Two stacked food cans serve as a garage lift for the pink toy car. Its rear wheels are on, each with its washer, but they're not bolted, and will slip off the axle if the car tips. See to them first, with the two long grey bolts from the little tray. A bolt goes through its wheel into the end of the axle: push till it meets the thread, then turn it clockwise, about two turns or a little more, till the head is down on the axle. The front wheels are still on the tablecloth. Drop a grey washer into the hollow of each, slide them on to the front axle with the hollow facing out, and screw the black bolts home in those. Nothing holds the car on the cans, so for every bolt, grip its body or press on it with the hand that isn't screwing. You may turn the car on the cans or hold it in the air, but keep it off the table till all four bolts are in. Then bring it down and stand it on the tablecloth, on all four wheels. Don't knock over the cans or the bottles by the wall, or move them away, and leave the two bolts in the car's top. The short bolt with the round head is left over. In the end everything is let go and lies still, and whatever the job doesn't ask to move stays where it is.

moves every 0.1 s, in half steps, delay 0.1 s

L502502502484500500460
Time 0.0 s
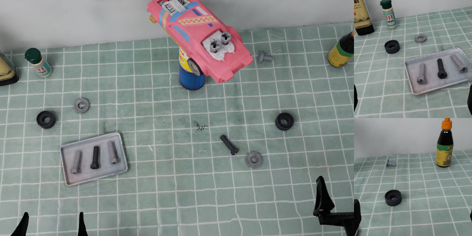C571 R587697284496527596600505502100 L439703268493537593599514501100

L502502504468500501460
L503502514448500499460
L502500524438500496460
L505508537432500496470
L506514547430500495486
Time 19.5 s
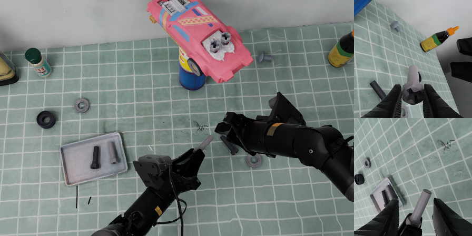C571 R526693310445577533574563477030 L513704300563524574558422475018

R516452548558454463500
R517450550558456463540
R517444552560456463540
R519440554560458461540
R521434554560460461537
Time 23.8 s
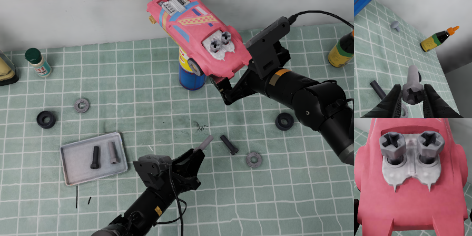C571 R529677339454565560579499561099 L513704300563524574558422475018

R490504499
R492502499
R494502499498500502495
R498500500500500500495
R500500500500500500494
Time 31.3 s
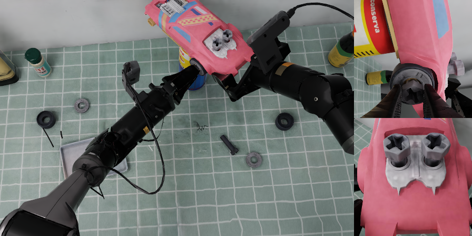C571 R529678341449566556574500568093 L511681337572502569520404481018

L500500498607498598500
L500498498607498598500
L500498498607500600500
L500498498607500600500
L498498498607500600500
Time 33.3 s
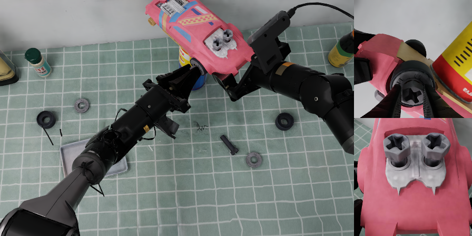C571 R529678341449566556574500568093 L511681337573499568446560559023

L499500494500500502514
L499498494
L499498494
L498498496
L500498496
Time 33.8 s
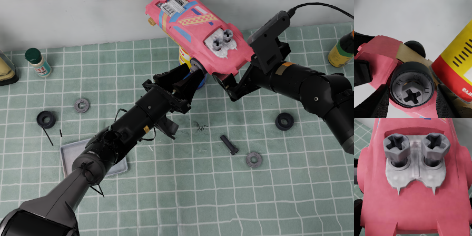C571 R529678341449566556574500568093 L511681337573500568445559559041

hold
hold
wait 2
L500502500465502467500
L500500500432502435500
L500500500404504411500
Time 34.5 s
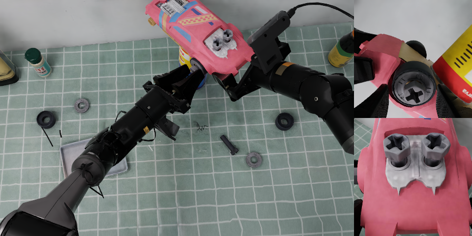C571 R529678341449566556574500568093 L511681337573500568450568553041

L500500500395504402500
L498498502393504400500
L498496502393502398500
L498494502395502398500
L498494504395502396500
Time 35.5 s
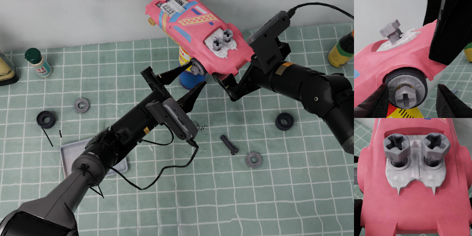C571 R529678341449566556574500568093 L512681336573501568562540432041

L495502508391500395500
L495504508391500395500
L495506506391502395500
L495508506391502397500
L498508504391502397500
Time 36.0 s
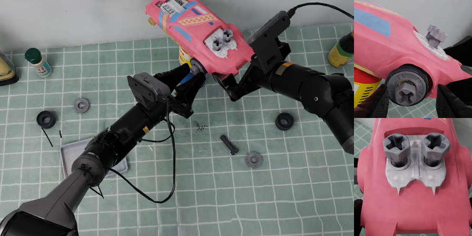C571 R529678341449566556574500568093 L511680336573501569552434446041

L498506504391502397500
L498508504391502397500
L499508506424502431500
L499508508459500462500
L499508508485500487495
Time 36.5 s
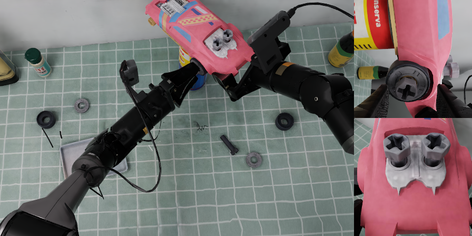C571 R529678341449566556574500568093 L511680336573501568501400499041

L501508506496500496495
L501508506498498498495
L501506506498498500495
L501506506498500500495
L499506506500500500495
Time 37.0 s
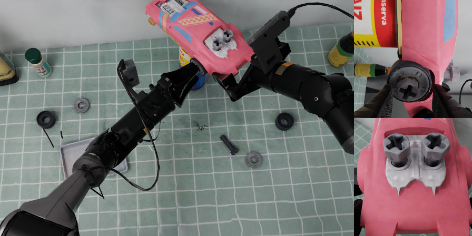C571 R529678341449566556574500568093 L511681337573501569500400501033

L499504506500500500495
L500500504500500500495
L500494502502500500495
L498496502502500500495
L498498500500500500495
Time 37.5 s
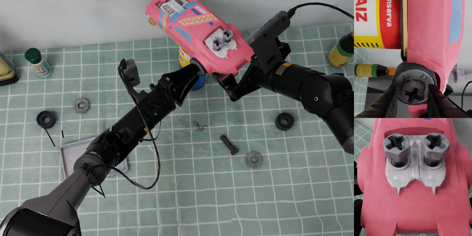C571 R529678341449566556574500568093 L511682337573501569500400502024

L500498500500500500495
L500498500500500500495
L500498500500500500495
L500498500500500500495
L500500498500500500495
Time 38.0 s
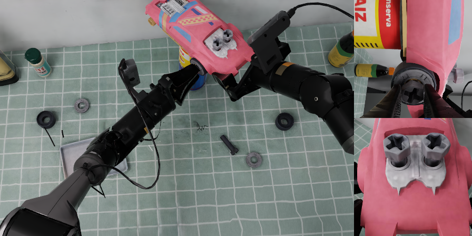C571 R529678341449566556574500568093 L511681337573501569500400502019

L500500498500500500508
L500500500
L502500502
L502500502535498531500
L500500502568498565500
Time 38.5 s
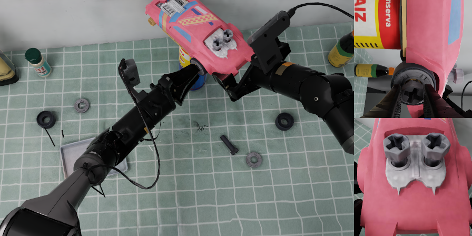C571 R529678341449566556574500568093 L511681337573501569503400499019

L500500502596498589500
L500500502605498596500
L502498500607498598500
L502498498607498598500
L502498498609498599500
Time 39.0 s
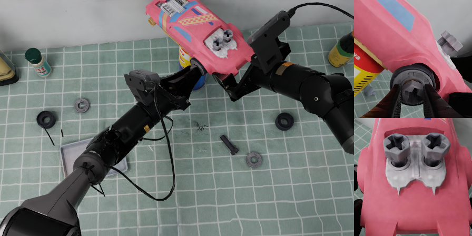C571 R529678341449566556574500568093 L511681338572501569554436445019

L502498498609500601500
L504498498609500601500
L504498498609500601500
L502498498607500598500
L502498498607500598500
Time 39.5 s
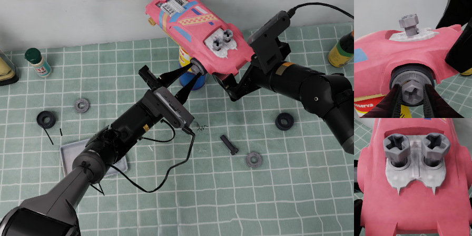C571 R529678341449566556574500568093 L511681338572501569565533432019

L502500496607498598500
L502500496607498600500
L502500498607498600500
L500500498605498598500
L500500498605498600500
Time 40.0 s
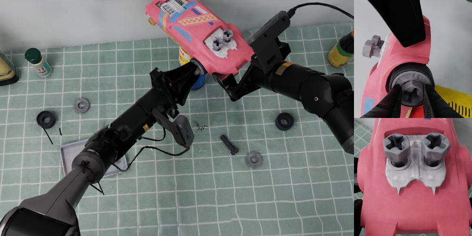C571 R529678341449566556574500568093 L511681338573499569508599492019

L502500498605496600500
L502500498605496600500
L500500498605496600500
L500500498570498567500
L500500496537498536500
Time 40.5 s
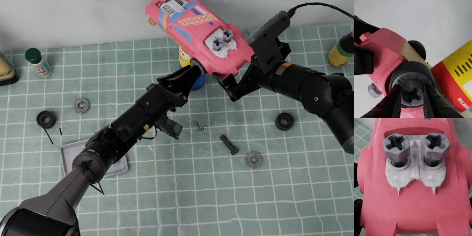C571 R529678341449566556574500568093 L511681338574500568449565556018

L500500496511498511523
L500500496502498504523
L500500496500498500513
hold
hold
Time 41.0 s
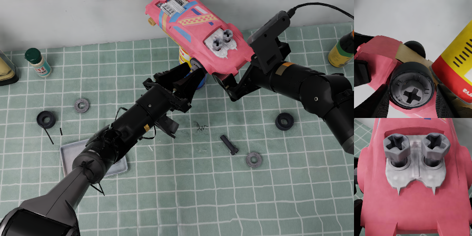C571 R529678341449566556574500568093 L511681338573500568445560559041

hold
hold
hold
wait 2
L502500500467502469500
L500500500432504435500
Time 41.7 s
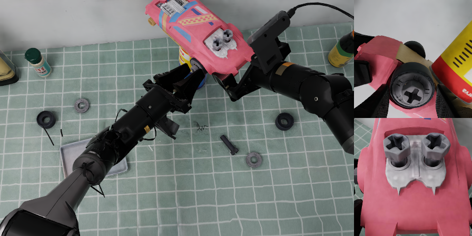C571 R529678341449566556574500568093 L511681337573500569446561557041

L500498500404504411500
L502498500397504402500
L502496500395504400500
L500496502395504398500
L500496502395504398500
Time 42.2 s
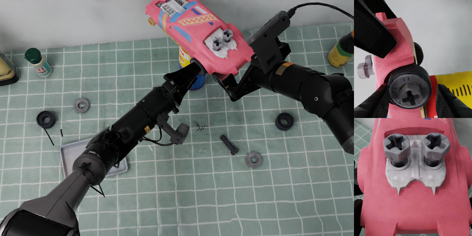C571 R529678341449566556574500568093 L512682337573501569496600503041

L500496502395504398500
L500498504395504398500
L498500504393504398500
L497500506393504398500
L497502506391502397500
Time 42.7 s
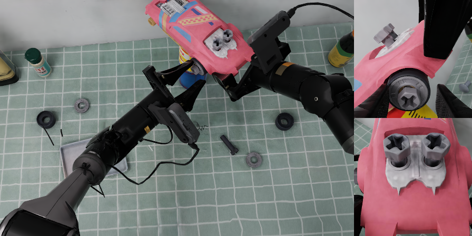C571 R529678341449566556574500568093 L512681336573500568556557440041

L495504508391502397500
L495506508391502397500
L495506506391502397500
L497508506391502397500
L497510506391502397500
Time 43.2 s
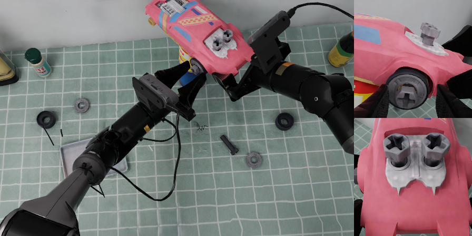C571 R529678341449566556574500568093 L512680337572500569560450437041

L498510504391504397500
L500512502391504399500
L502512502391504399500
L502512504426502433500
L502514504459502466500
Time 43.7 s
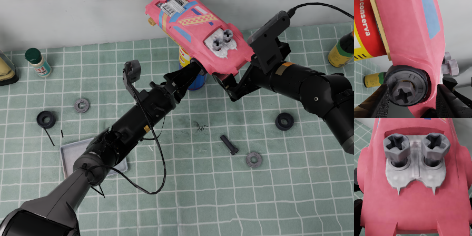C571 R529678341449566556574500568093 L511680337572499569509401489041

L502514504485500491495
L502514504494500499495
L502514504496500502495
L500514504496500502495
L500512504498500502495
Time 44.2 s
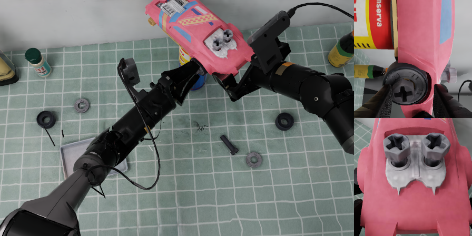C571 R529678341449566556574500568093 L511680337572500569499400501034

L502510504498500502495
L502504502500500502495
L500500502502500500495
L500496502502500500495
L502496500502500500495
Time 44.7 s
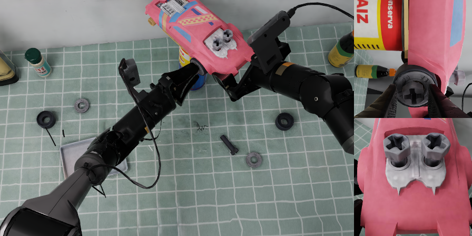C571 R529678341449566556574500568093 L511682338572502569500400502025

L500494500502500500495
L500496500502500500495
L500496500502500500495
L500498500502500500495
L500498500500500500495
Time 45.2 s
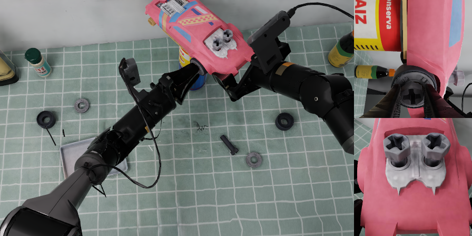C571 R529678341449566556574500568093 L512682338572501569500400502019

L500498500500500500495
L500498500533500531508
L500498500568498563500
L500498500594498589500
L500498500603498598500
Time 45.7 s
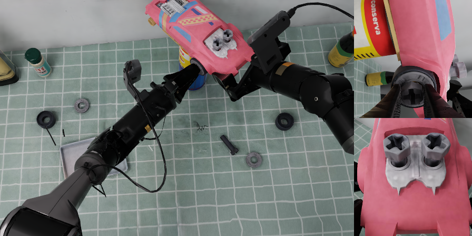C571 R529678341449566556574500568093 L512682338572501569520404481019

L500498500607498598500
L500498500607498598500
L500498498607498600500
L500498498607500600500
L500498498607500600500
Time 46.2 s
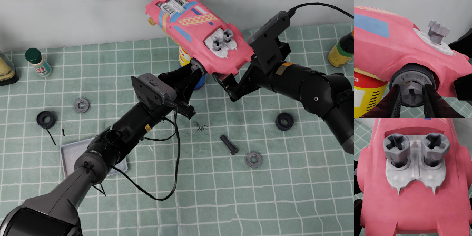C571 R529678341449566556574500568093 L512681338571501570567472431019

L502498498607500598500
L500498498607500598500
L500498498607498598500
L500498498605498598500
L500500498605498598500
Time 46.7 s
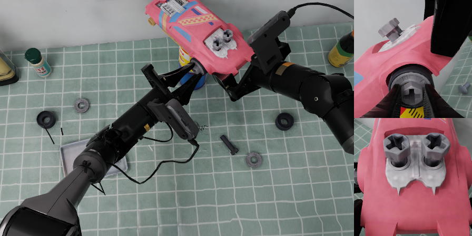C571 R529678341449566556574500568093 L512681338572500569551568447019

L500500498605498598500
L498500500605498600500
L498500500605498600500
L498500500603496600500
L498500500603496600500
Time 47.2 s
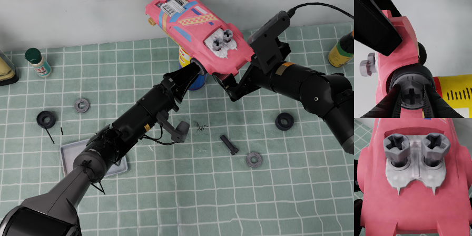C571 R529678341449566556574500568093 L512681338573499568487598515019

L498500498603496600500
L498500498570496569500
L498500498535498535500
L498500498509498511523
L498500498500498502523
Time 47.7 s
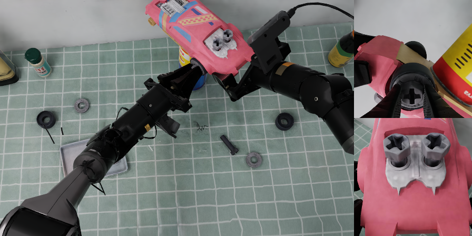C571 R529678341449566556574500568093 L512681338574500568446560559028

L498500498500498502513
hold
hold
hold
hold
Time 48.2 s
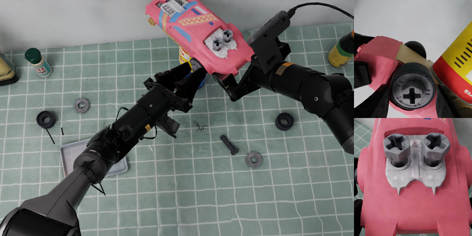C571 R529678341449566556574500568093 L512681338573500568445559559041

hold
hold
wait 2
L500500500465502467500
L500500500430502433500
L500500500404504409500
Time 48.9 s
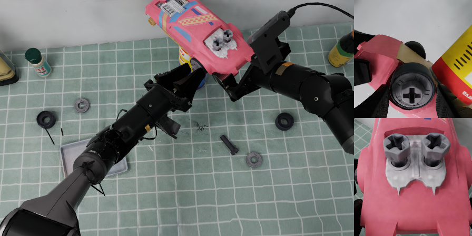C571 R529678341449566556574500568093 L512681338573500569454574549041

L500498500397504400500
L500498500395504398500
L500498500393506398500
L500498500393506396500
L502498500393506396500
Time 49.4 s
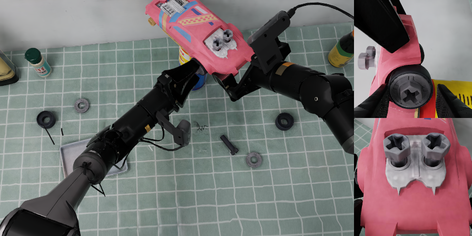C571 R529678341449566556574500568093 L512681337572501569518596480041

L502496502428504429500
L502500504462502460500
L499500506487500485495
L499500506497500494495
L497500506498500496495
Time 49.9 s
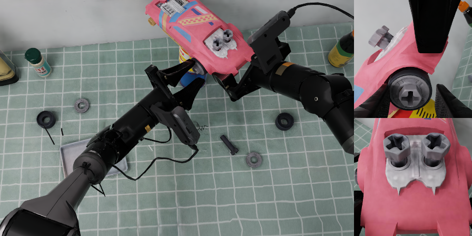C571 R529678341449566556574500568093 L512681337572501569544576453037

L497500506500500496495
L499500506500502496495
L500500504500502498495
L500498504500500498495
L500498502502500500495
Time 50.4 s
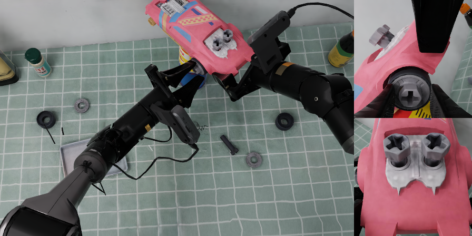C571 R529678341449566556574500568093 L512681338573500569546575452029

L500500500502500502495
L500500500502500502495
L500500500500500502495
L500500500500500502495
L500502500500500502495
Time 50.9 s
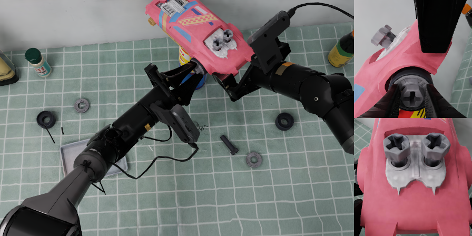C571 R529678341449566556574500568093 L512681338573499569546575452021

L500502500500500502495
L500502500500500502495
L500502500500500500508
L500502500535500533500
L500500500568498567500
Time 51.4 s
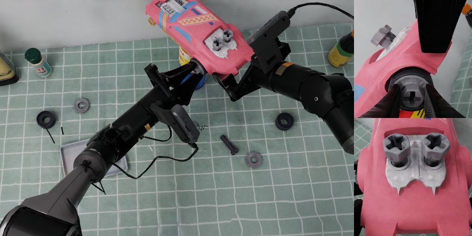C571 R529678341449566556574500568093 L512681338573499569545576454020

L500500498596496591500
L500502498607496600500
L500502498574498571500
L500502498539498538500
L498500500511498513500
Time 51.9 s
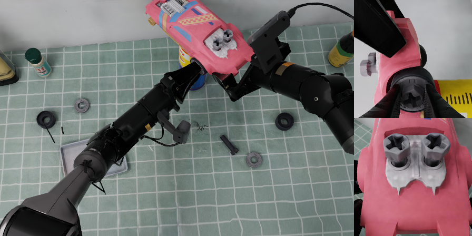C571 R529678341449566556574500567093 L513681338574499568494600508019

hold
hold
hold
L500500498533498533500
L500500498568498565500
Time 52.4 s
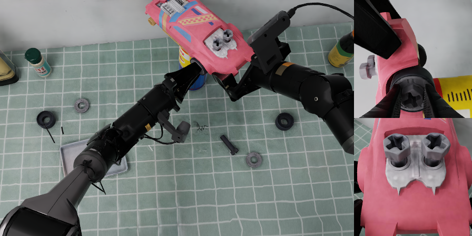C571 R529678341449566556574500567093 L513681338573500568491599510019

L500500500594496589500
L498500500605496598500
L498500500574498569500
L498500500541498538508
L498500498515498513521
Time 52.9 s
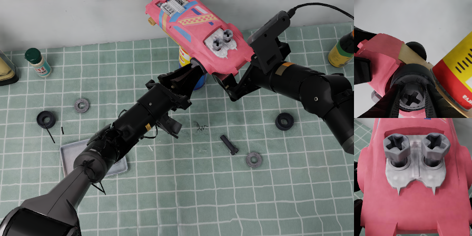C571 R529678341449566556574500567092 L512681338574500568448564556021

L498500498506498505521
L500500498502500500511
hold
hold
hold
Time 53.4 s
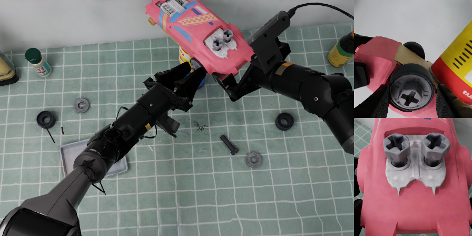C571 R529678341449566556574500567092 L512682338573501568445559558041

L500498498
L502496498
L502496498
L500496498
hold
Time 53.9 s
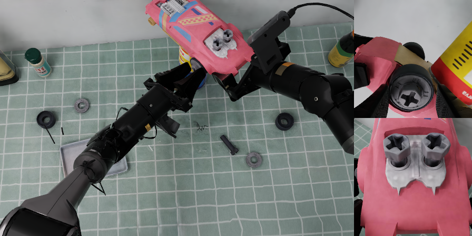C571 R529678341449566556574500567092 L512682338573500568445560559041

hold
hold
hold
L481500484
L461500468498500502500
L445508467478490496500
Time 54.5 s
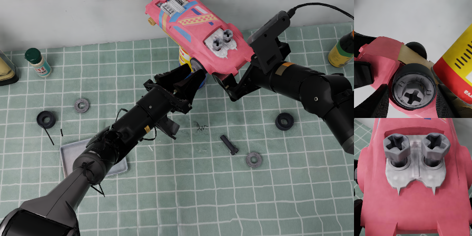C571 R529678341449566556574500567092 L510681335574500568446560559041

L434518478459480490500
R489498491500514500490 L442528493443472483500
R480498482502526502490 L449538505436466478500
R470498477500540502490 L453542510434460474500
R466498477502544502490 L453544508434458472500
